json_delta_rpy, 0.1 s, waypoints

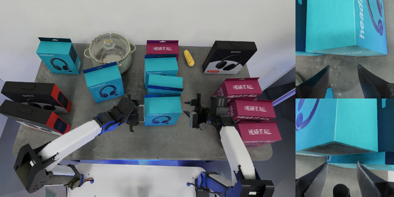R 335 -208 166, 51 56 -65, 75 8 65, 41. L 312 22 168, 53 -43 -73, -83 -8 -55, 40. Camera -9 -2 945, 44 -2 -90, 3 -100 4

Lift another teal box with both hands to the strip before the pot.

{"right": {"position": {"x": -1.7, "y": 16.3, "z": 1.4}, "rotation": {"roll": -0.6, "pitch": -0.5, "yaw": -0.6}, "grip": 0.45}, "left": {"position": {"x": 4.4, "y": -18.8, "z": 1.3}, "rotation": {"roll": -0.1, "pitch": 0.3, "yaw": 0.6}, "grip": 0.45}}
